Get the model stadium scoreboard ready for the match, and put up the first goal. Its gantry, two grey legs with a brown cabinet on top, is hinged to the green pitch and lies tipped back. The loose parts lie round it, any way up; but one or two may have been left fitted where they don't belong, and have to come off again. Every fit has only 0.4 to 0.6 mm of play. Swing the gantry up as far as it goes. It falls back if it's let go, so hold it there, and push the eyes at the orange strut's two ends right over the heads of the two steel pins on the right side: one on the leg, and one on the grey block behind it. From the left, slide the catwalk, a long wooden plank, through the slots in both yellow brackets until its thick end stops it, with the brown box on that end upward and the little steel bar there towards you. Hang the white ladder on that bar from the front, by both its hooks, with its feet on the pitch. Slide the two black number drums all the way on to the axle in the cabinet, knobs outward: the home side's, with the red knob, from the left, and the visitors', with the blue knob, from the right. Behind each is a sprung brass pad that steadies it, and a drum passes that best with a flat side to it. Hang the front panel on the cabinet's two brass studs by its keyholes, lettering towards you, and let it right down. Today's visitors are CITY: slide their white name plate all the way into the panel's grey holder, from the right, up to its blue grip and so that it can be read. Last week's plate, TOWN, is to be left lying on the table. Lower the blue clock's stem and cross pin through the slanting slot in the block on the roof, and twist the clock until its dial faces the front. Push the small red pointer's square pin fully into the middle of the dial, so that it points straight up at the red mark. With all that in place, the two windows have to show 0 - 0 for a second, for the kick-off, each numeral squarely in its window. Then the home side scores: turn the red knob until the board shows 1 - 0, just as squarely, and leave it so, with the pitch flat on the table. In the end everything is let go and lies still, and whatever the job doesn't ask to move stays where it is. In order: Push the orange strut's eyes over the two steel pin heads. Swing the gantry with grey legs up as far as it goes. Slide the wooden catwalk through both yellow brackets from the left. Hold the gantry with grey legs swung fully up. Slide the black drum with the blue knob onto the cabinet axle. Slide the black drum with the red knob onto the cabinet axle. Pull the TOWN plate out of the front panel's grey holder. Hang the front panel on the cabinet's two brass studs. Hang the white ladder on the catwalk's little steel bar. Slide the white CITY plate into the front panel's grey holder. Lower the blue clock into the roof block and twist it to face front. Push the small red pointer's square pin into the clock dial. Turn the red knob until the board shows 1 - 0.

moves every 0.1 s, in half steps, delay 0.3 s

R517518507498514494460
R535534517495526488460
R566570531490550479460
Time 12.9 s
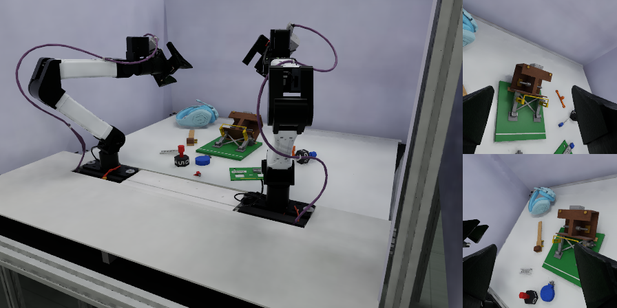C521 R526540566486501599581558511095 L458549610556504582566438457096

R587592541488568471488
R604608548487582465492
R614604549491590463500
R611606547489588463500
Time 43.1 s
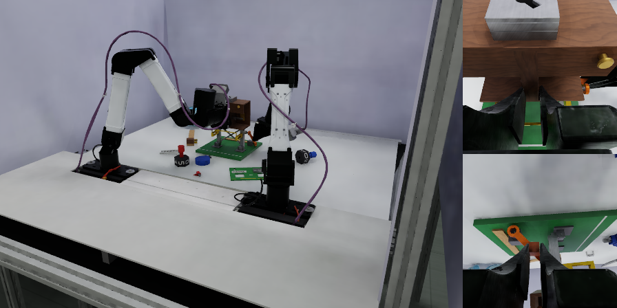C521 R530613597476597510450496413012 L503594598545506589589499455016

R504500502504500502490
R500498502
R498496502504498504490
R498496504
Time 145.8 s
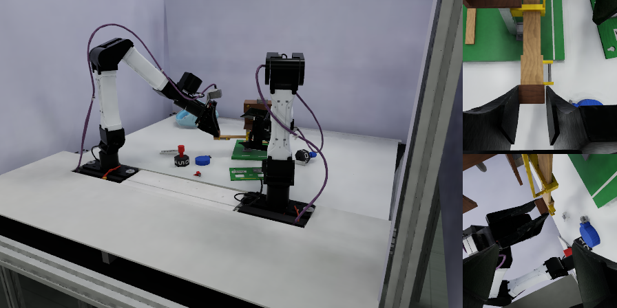C521 R516594571454533583490590458090 L494604589587548490489500401030

L518484495
L514484495
L512484495
L512484495
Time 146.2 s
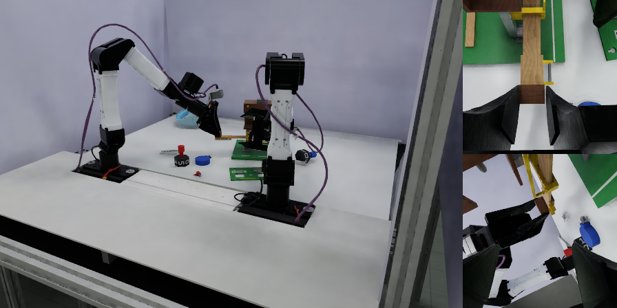C521 R516594571454533583490590458090 L496604589587548490489500401030

L512484495
L510484497
L508486497
L506486498
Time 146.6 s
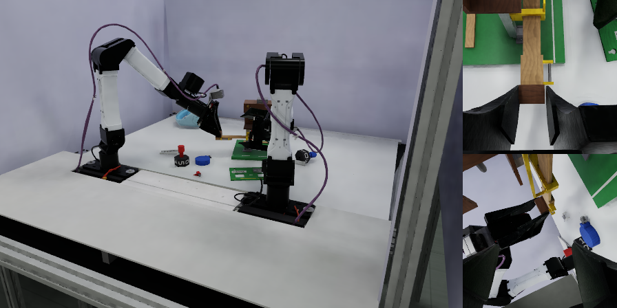C521 R516594571454533583490590458090 L496604589587548491489500401030

L506488498
L506488498502502494490
L506488498502502494490
L506490498502502494490
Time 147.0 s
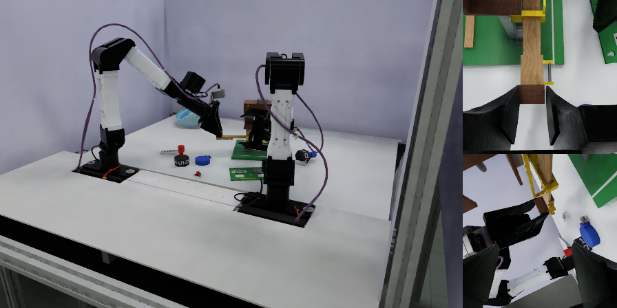C521 R516594571454533583490590458090 L497604589587549491490499400030

L504490498502502494490
L504490498502502494490
L504490498502502494490
L504490498502502494490
L504490498502502494490
L504490498502502494490
L504490498
L504492498
L504490500
L504490500
L504490500
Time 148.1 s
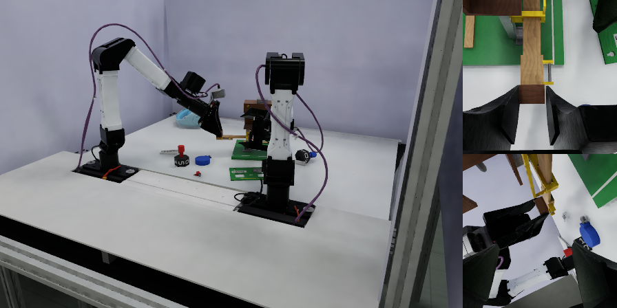C521 R516594571454533583490590458090 L497604589587549491490499400030

L504490500
L502492498500502500490
L502494498502502502490
L504492500
L508490501
L510488501
L514486501
L516486501
L518486501
L516492501
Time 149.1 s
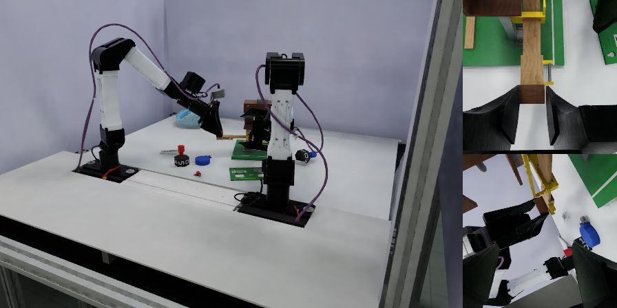C521 R516594571454533583490590458090 L497604589587549491490499400030

L518496501
L518498501
L520500500
L520504500
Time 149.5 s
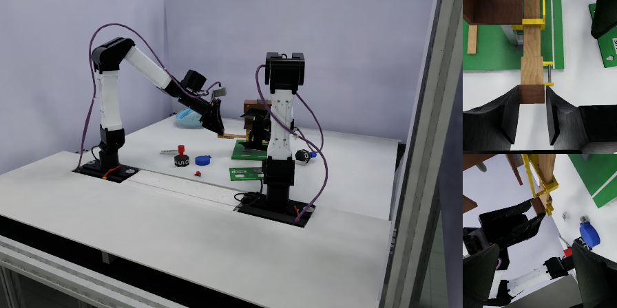C521 R516594571454533583490590458090 L498602589587548491490500401030

L522504500
L522504500
L520506500
L516506501
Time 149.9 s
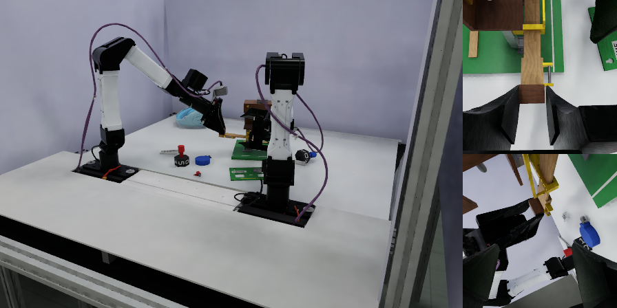C521 R516594571454533583490590458090 L500601588587548491490501401030

L514506501
L514506501
L514506501
L512506501
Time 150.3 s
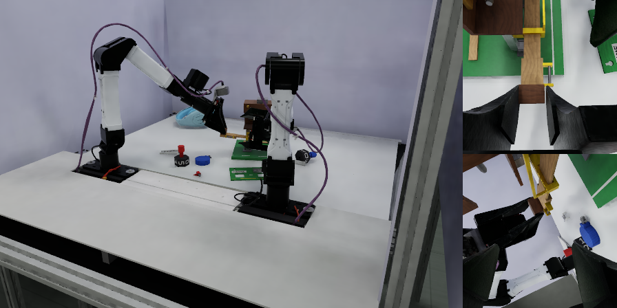C521 R516594571454533583490590458090 L501601588587548491489501401030

L510506501
L506508500
L502508502
L500508504
L500508504
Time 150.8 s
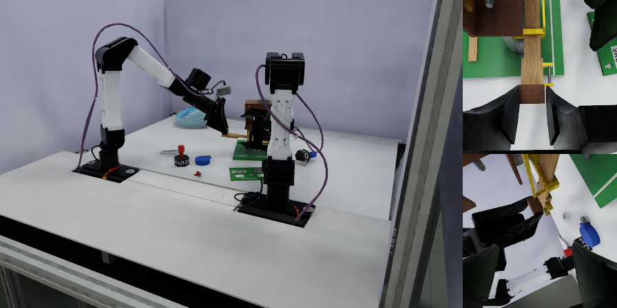C521 R516594571454533583490590458090 L503601588587548490489500401030

L500508504
L498506504
L496508504
L496506504
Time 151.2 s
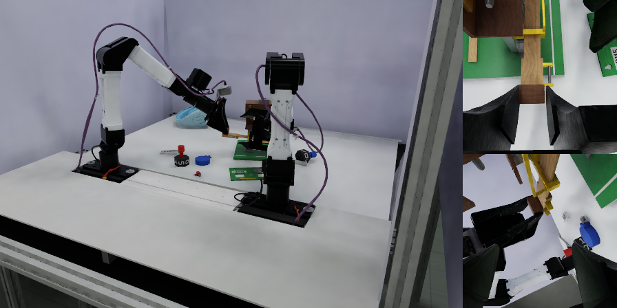C521 R516594571454533583490590458090 L503601588587548490489500401030

L496506504
L496506504
L496506504
L498504506
L497504508502498500490
L497504508502498498490
L497504508
L497504508500498496490
L495504508
L496504506
L496506506500496494490
L496506506500496494490
L496504506500496496490
L494502506
L494502506498496498490
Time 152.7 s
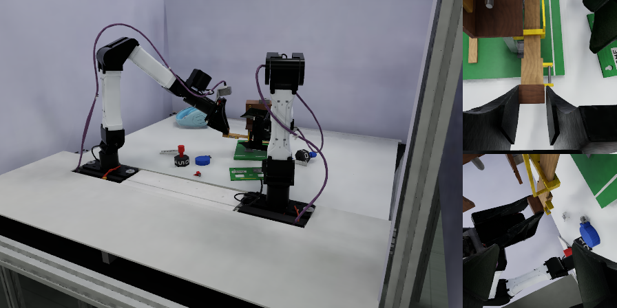C521 R516594571454533583490590458090 L503601588588547490489500401030

L494502504
L494502502
L494502502498498498490
L494502502
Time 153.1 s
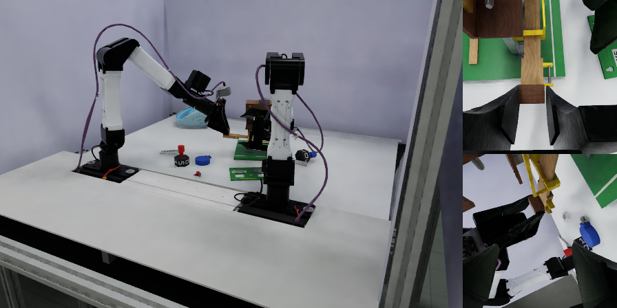C521 R516594571454533583490590458090 L504601588589545490489501401030

L494502502
L494502500498498500490
L494502500498498498490
L494502500
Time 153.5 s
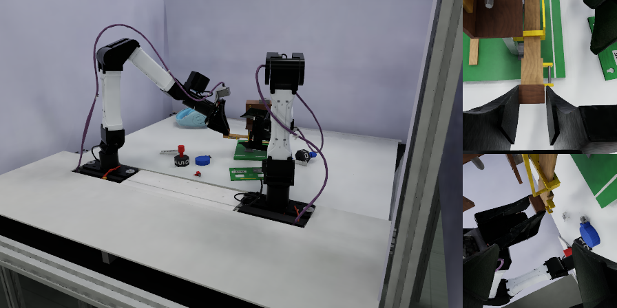C521 R516594571454533583490590458090 L504602588589544491489501401030

L494502500
L494500500496498500490
L494500500
L494502500498498498490
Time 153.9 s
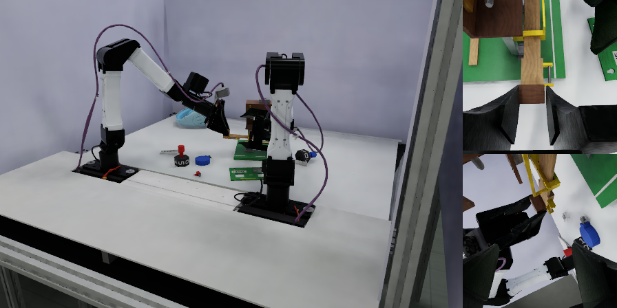C521 R516594571454533583490590458090 L503602588590542491490501401030

hold
hold
L500500500500498498490
hold
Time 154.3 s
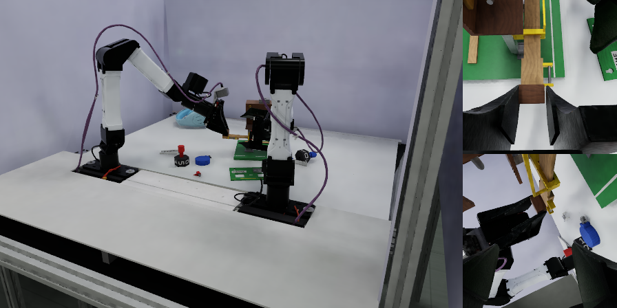C521 R516594571454533583490590458090 L503602588590542491490500400030

L500500498500498496490
L500500498
L500500500
L502500500500500498490
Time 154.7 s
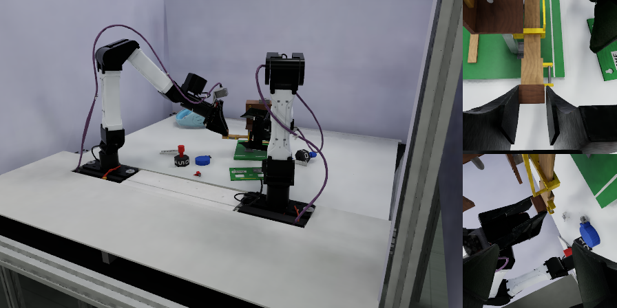C521 R516594571454533583490590458090 L503602588591541491491499400030

L500502500
L500504498
L500504498
L500504500
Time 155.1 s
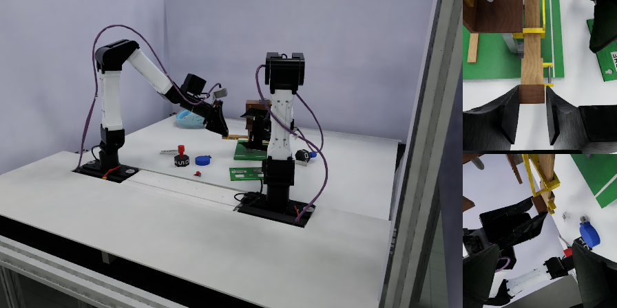C521 R516594571454533583490590458090 L502602587591540492491499400030

hold
L500504500498500500490
L502502496
L504502494
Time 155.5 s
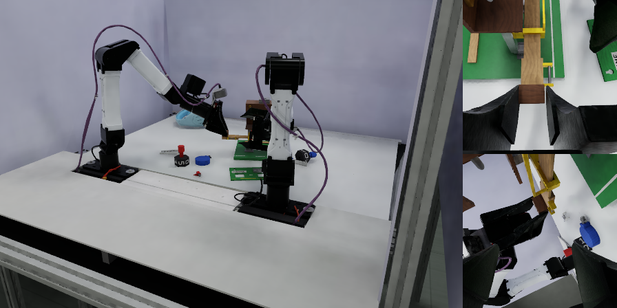C521 R516594571454533583490590458090 L502602587592539492491500400030

L506502494
L508502495
L510502495
L510502497
L512502499
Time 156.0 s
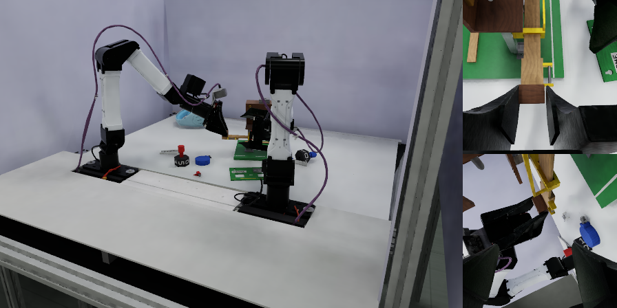C521 R516594571454533583490590458090 L502602587592539492492499400030

L514502497
L514502497
L514500497
L512502497
L512502497
L512502497
L512502497
L512502499
